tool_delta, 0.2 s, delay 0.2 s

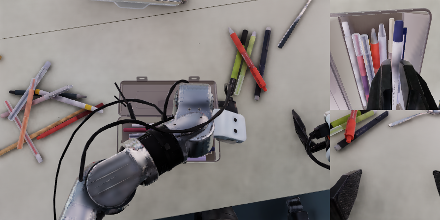R 282 809 177, -26 44 86, 92 -15 36, 82. L 46 801 101, 3 97 -25, -3 -25 -97, 9. Camera 844, 0 98 21, 100 0 0

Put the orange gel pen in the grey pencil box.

R500500500500500500501 L495494512501499500510
